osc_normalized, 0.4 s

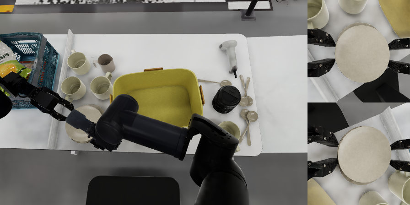R 296 50 39, 18 30 -94, 86 -51 0, 31. L 396 207 43, -16 -28 -95, -86 50 0, 31. Camera 141 -202 845, 35 5 -94, -1 -100 -5

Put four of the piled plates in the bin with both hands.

[-0.029, 0.049, 0.020, 0.000, 0.000, 0.000, 0.38, -0.057, 0.001, 0.012, -0.001, -0.008, -0.009, 0.38]
